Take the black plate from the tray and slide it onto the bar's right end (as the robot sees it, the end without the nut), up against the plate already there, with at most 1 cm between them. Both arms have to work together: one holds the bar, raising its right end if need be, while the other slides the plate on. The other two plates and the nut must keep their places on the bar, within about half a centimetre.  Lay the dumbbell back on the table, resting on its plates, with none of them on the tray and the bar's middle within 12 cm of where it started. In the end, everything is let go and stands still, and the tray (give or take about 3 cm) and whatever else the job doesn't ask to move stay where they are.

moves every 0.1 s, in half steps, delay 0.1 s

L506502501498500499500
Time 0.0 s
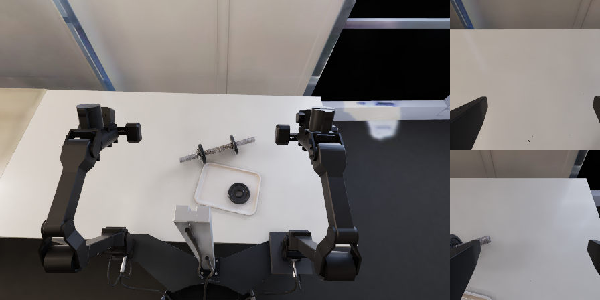C559 R564667372501564577600501498086 L414674377500565576600499501086

L524510510494502494500
L551520520488504485500
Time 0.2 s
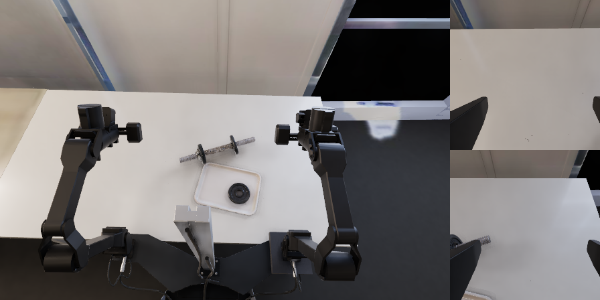C559 R564667372501564577600501498086 L418675378502568574600497500085

L578532526479504480500
L603542528473504479500
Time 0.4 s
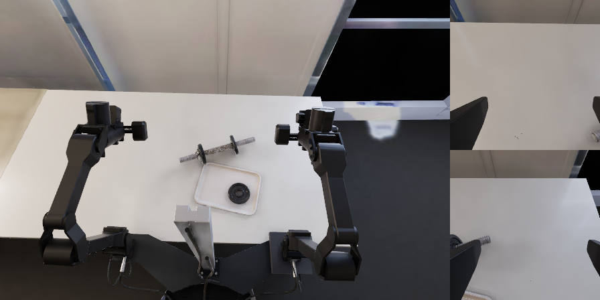C559 R564667372501564577600501498086 L423677380506571570600492499085

L625554522467504477500
L643564515461504479500
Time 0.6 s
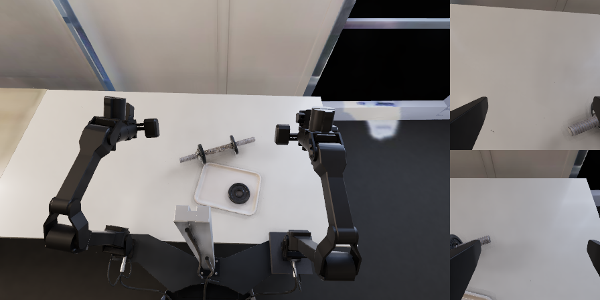C559 R564667372501564577600501498086 L436683383513578561599484499085

L660574499457502483500
L670584479453500488500
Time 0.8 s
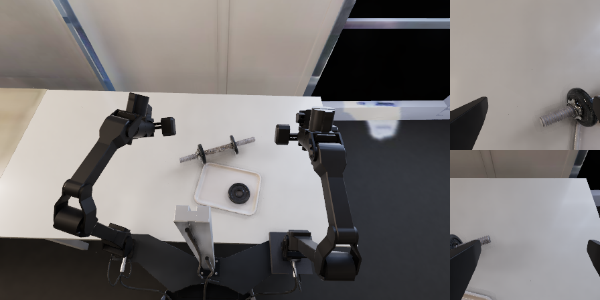C559 R564667372501564577600501498086 L456692382519587545597477502085

L672592460455498493500
L670596440455496501500
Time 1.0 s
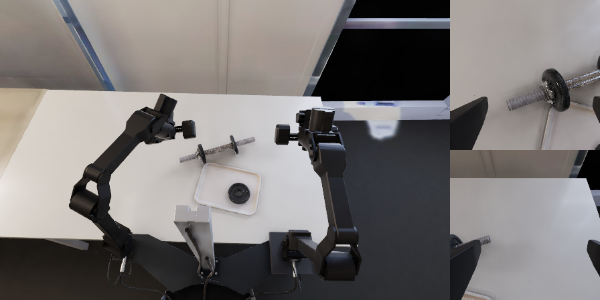C559 R564667372501564577600501498086 L469699379520592534597476506085

L661598420458494507500
L646598407464492513500
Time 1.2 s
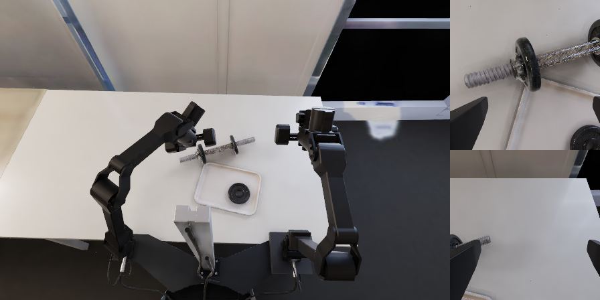C559 R564667372501564577600501498086 L486709371517596520597480511085

L625596398469492516500
L606588396475494518500
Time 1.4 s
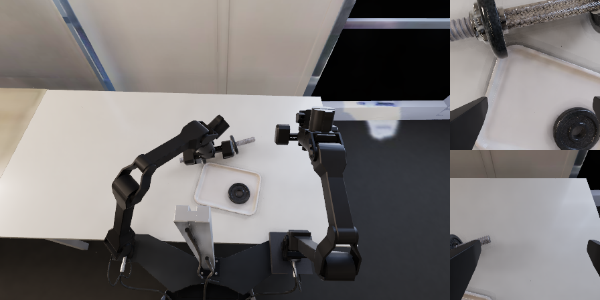C559 R564667372501564577600501498086 L499720360511599509598487515085

L583578403480494518500
L562564414485496517500
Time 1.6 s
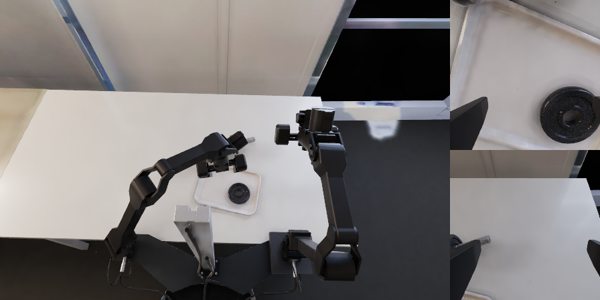C559 R564667372501564577600501498086 L508728350504600502598495517085

L540548435490496513500
L522528464496496507500
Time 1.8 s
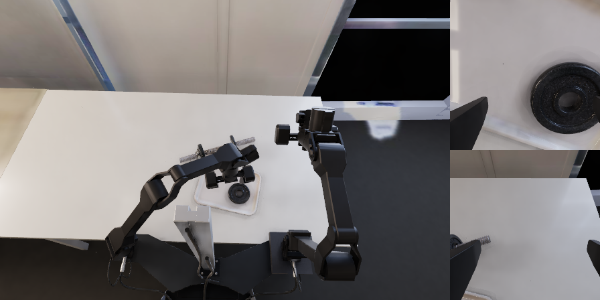C559 R564667372501564577600501498086 L512733342499600499598501519085

L508510486
hold
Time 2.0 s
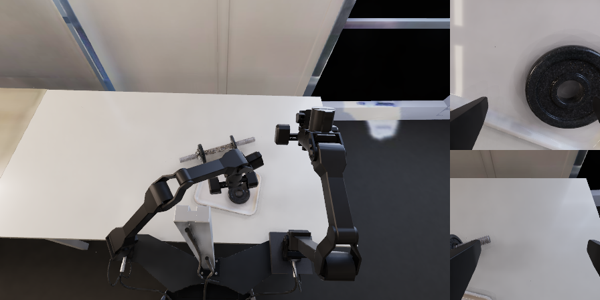C559 R564667372501564577600501498086 L513735341498600498598502520085

hold
hold
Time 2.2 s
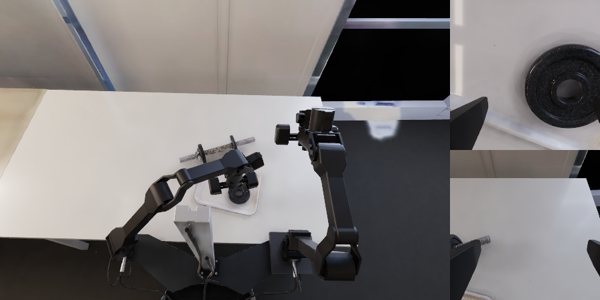C559 R564667372501564577600501498086 L513735341498600498598502520083

hold
L502502501500500500492
L504508498500502500492
L504512498500500500483
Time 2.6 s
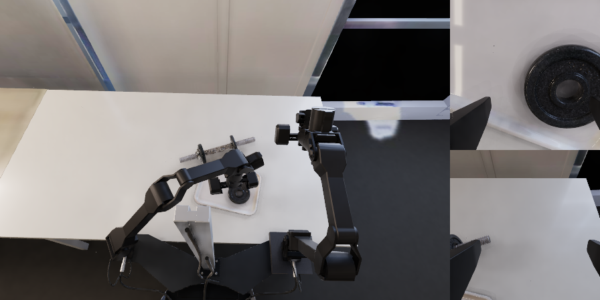C559 R564667372501564577600501498086 L514735341498600498598502520072

L502518497500500500488
L502520497500500500482
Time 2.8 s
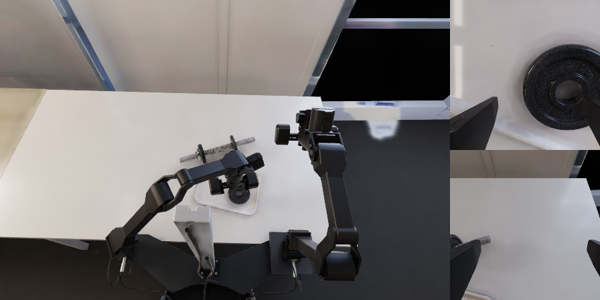C559 R564667372501564577600501498086 L514737340498600498598502519058

L501520498500500500493
L501524498499500502492
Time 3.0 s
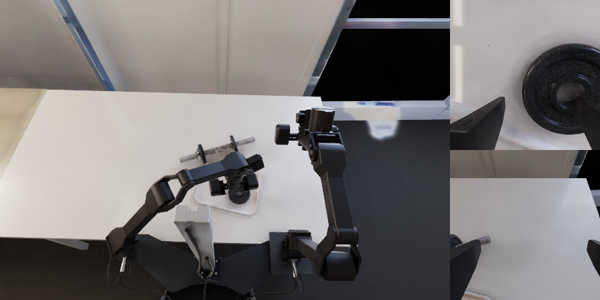C559 R564667372501564577600501498086 L514739340498600498598502519045

L501526498
L500524500
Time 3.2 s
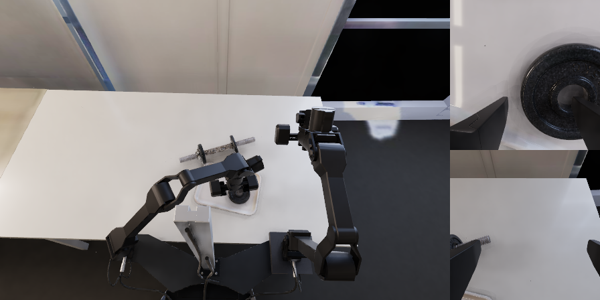C559 R564667372501564577600501498086 L514741340498600498598503519046

L500522500
L500516500
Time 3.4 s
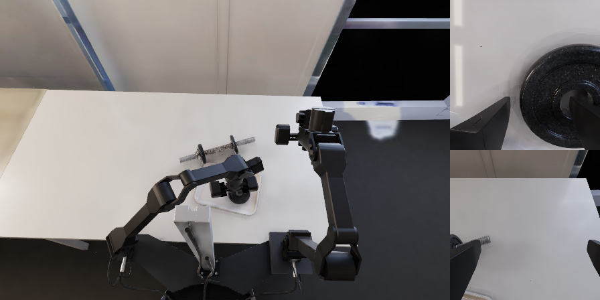C559 R564667372501564577600501498086 L514743340498600498598503519048

L500510500
L498504499500500500481
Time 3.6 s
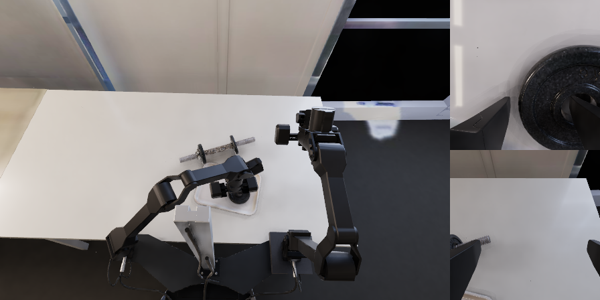C559 R564667372501564577600501498086 L514744340498600498598503519042

L498504499500500500481
L500502500501500498493
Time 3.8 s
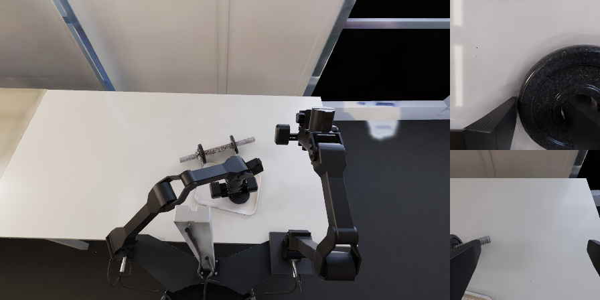C559 R564667372501564577600501498086 L514744340498600498598503519034

L500500500500500500495
L500500500500498500495
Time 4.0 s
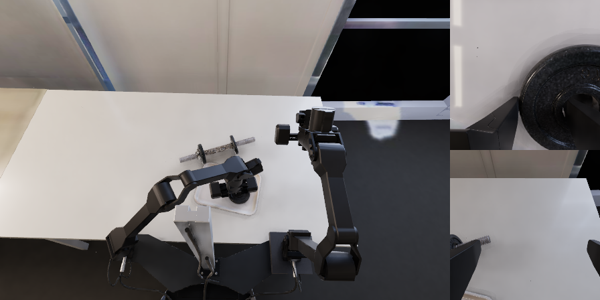C559 R564667372501564577600501498086 L514744340498600498598502519034

L500500500500500500495
L500500500500500500474
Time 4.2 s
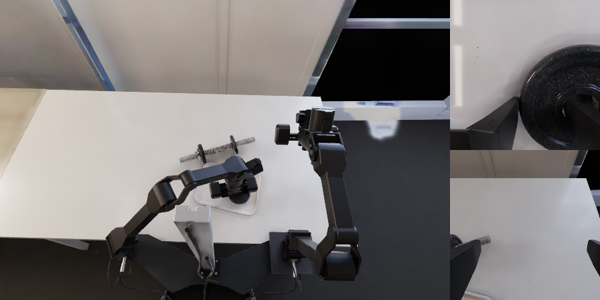C559 R564667372501564577600501498086 L514744340498600498598502520034

hold
L500498500500500500467
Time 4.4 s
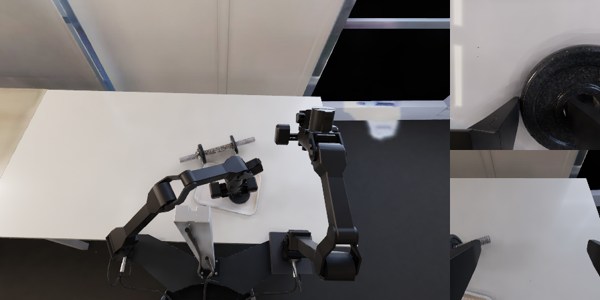C559 R564667372501564577600501498086 L514744340498600498598503520032

L500498500500500500468
L502488501500500500468
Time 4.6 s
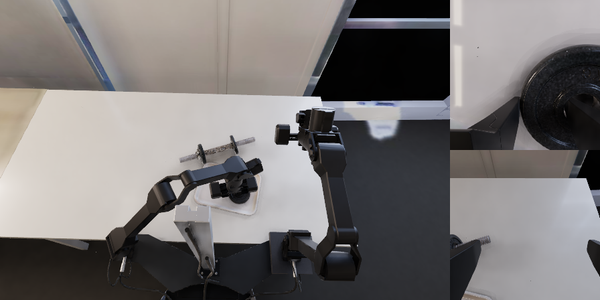C559 R564667372501564577600501498086 L514744340498600498598503520032

L502478501
L512468512503496488490
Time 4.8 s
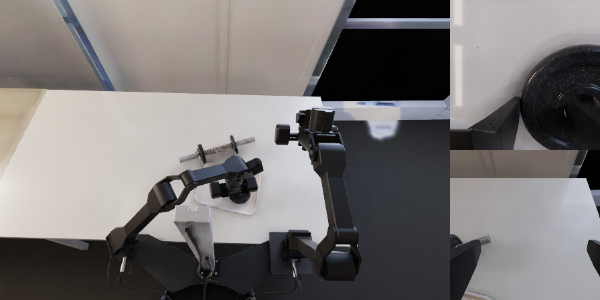C559 R564667372501564577600501498086 L514743340498600498598503520032

L521464520506494475490
L530462532508492465490
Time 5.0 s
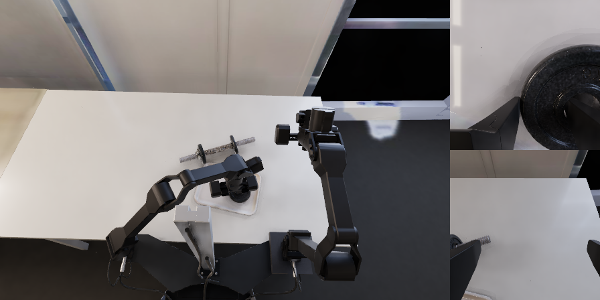C559 R564667372501564577600501498086 L516739343507600500597493522032

L532464536505490461490
L534462537505490461490
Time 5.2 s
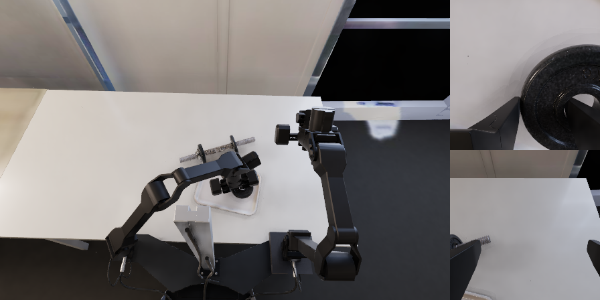C559 R564667372501564577600501498086 L520736346520598502595480525032

L534462540505490461490
L535462538506488459490
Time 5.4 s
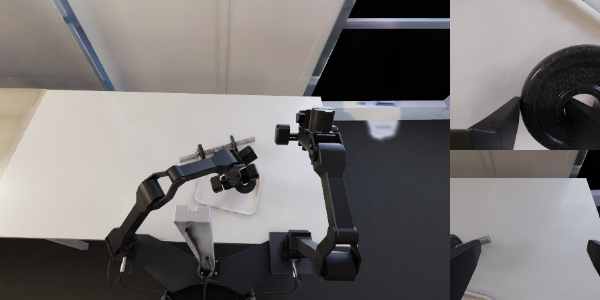C559 R564667372501564577600501498086 L523733350533594505590467528032

L534462537506488459490
L533460539508490460490
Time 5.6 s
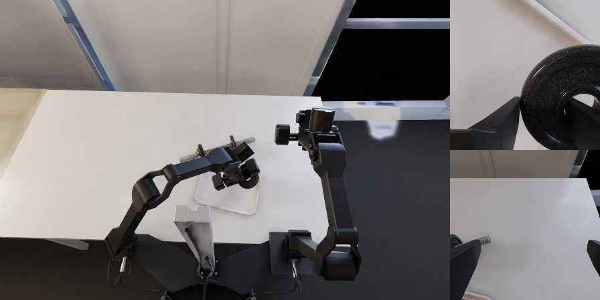C559 R564667372501564577600501498086 L526730354545589509584455532032

L534458537508490460490
L535460538506490459490
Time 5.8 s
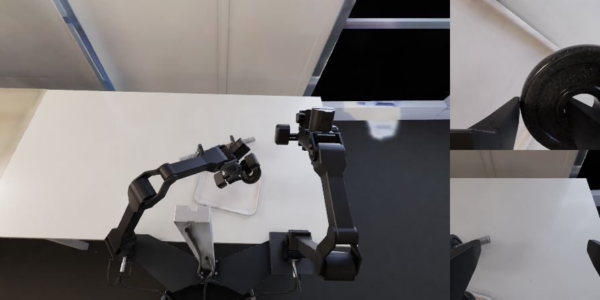C559 R564667372501564577600501498086 L529727357553584512578447532032

L533460539506490459490
L534458537508490460490
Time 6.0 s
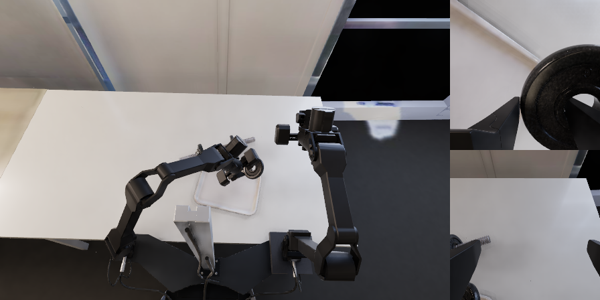C559 R564667372501564577600501498086 L532724361563576515569436535032

L533458539508488460490
L535456535506490459490
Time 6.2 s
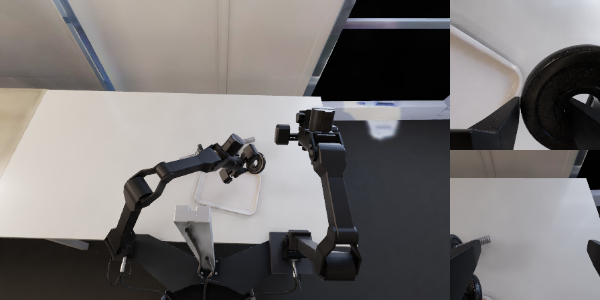C559 R564667372501564577600501498086 L536720366574564521555425536032

L534456537506490459490
L533458539506490459490
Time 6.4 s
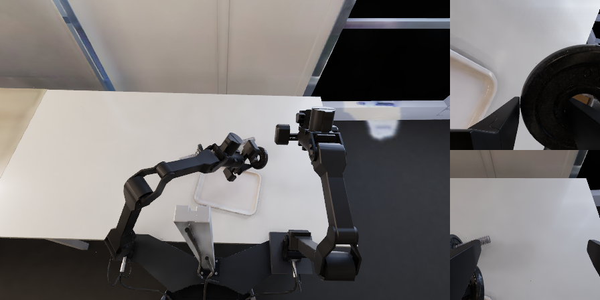C559 R564667372501564577600501498086 L539716370581553525543417536032

L531458538508490460490
L532458536508490460490
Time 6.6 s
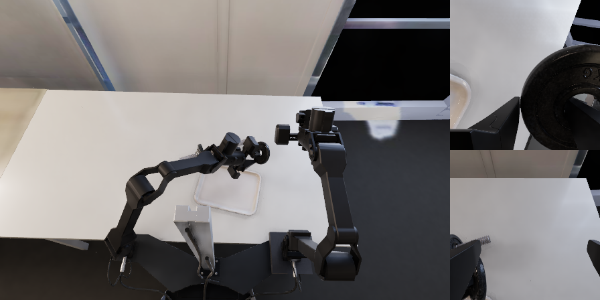C559 R564667372501564577600501498086 L542713374586542530530412536032

L532458536508490460490
L523462531506492466490
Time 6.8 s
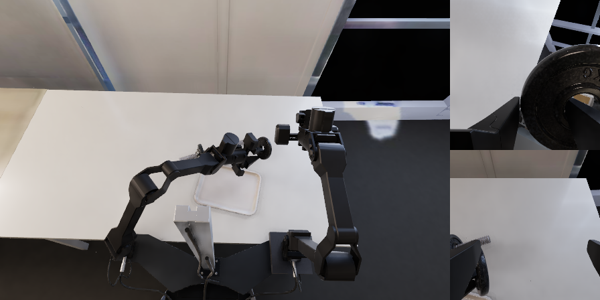C559 R564667372501564577600501498086 L545711376589533533521409535032

L518468525504494474490
L511476513504496486490
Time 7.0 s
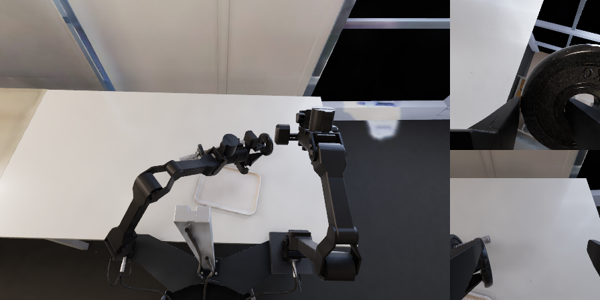C559 R564667372501564577600501498086 L547709379590524536511407535032

L504486505503498495490
L500488500
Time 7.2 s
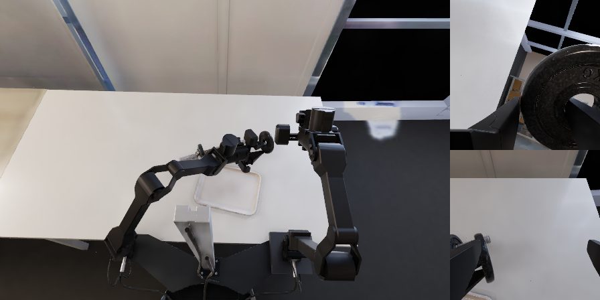C559 R564667372501564577600501498086 L547708380590523537510407534032

L500488500
L500488500
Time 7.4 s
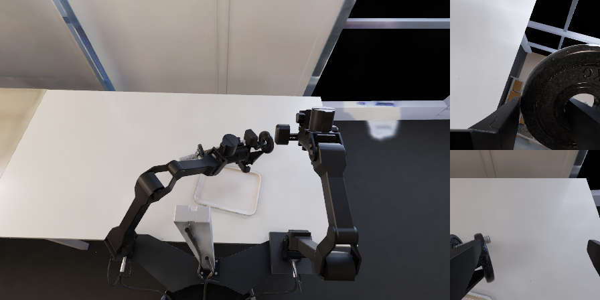C559 R564667372501564577600501498086 L547709380590523536510407534032

L502488501
L502492501
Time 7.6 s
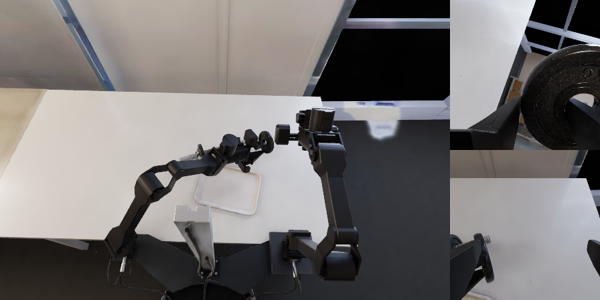C559 R564667372501564577600501498086 L547708380590522536509406534032

L500494500
hold
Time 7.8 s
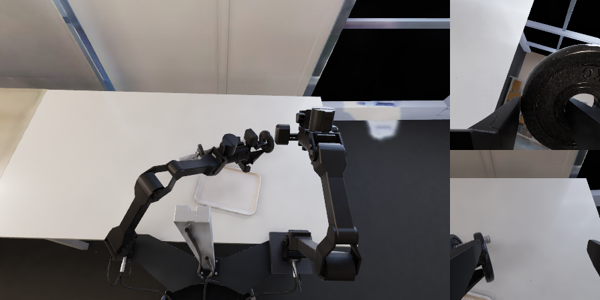C559 R564667372501564577600501498086 L547708380590522536509406534032

hold
hold
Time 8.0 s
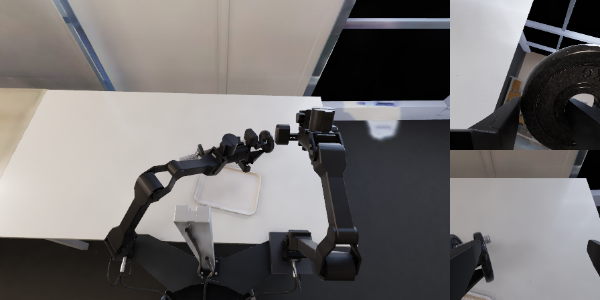C559 R564667372501564577600501498086 L547707380590522536509406534032

hold
R491516504493492500500
R468552511476474502500
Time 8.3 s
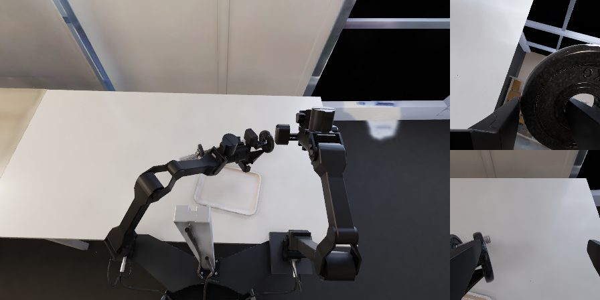C559 R562669373498567574600501501086 L547707380590522536509406534032

R442592514458454507500
R431608509449446514500
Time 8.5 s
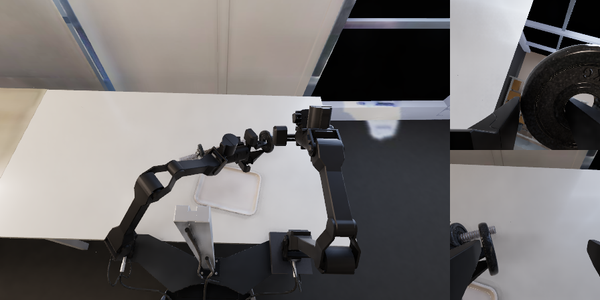C559 R558676374488575565599504513086 L547707380590522536509406534032

R434596500454450518500
R455560496470466514500
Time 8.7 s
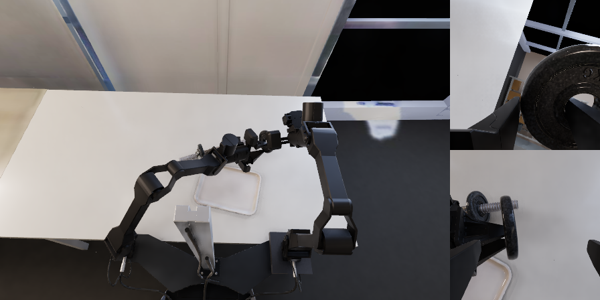C559 R551686373473584547594514529086 L547707380590522536509406534032

R480524497489486507500
R496504500
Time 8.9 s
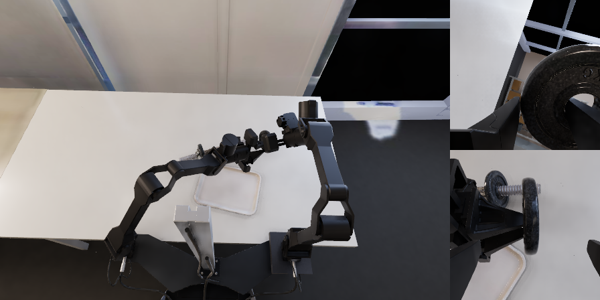C559 R549689373467585541592519535086 L547707380590522536509406534032

hold
hold
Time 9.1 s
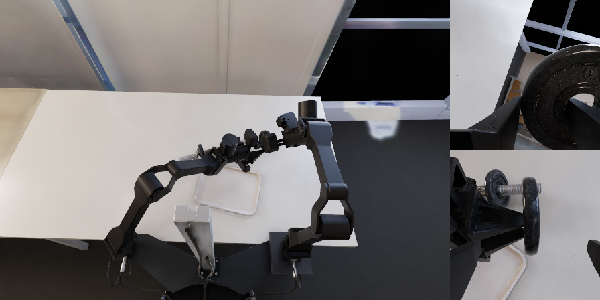C559 R549689373467585541592519535086 L547707380590522536509406534032

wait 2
R498506503500498500488
R493510507500498500488
